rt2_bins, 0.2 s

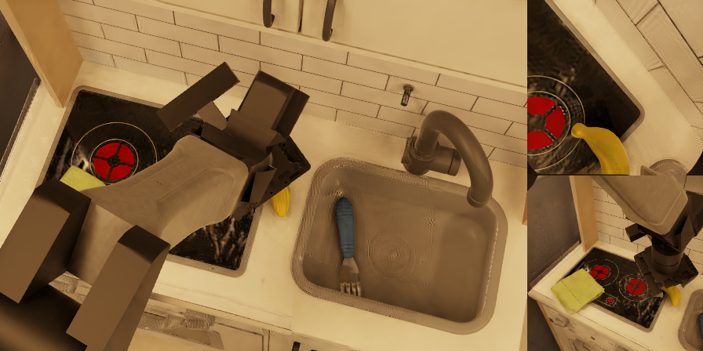R 422 -118 27, 45 8 -89, 70 -65 29, 55. Camera 100 -195 915, 35 9 -93, 26 -96 0

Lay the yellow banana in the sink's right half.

0 129 128 129 128 127 128 83
